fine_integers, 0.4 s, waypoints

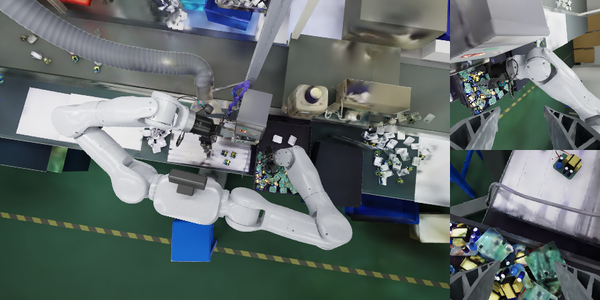R 210 -294 124, -11 33 -94, 91 40 4, 46. L 238 -84 485, -1 -84 -55, -13 -54 83, 39. Camera 124 -97 1142, 10 2 -100, 23 -97 0
21003,-29374,12425,-15477,-23941,-3179,4637,23785,-8418,48540,21465,-1488,712,3928

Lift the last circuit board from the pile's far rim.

24807,-31213,12125,-8724,-27303,-2691,4623,23772,-8406,48559,21468,-1485,710,4020
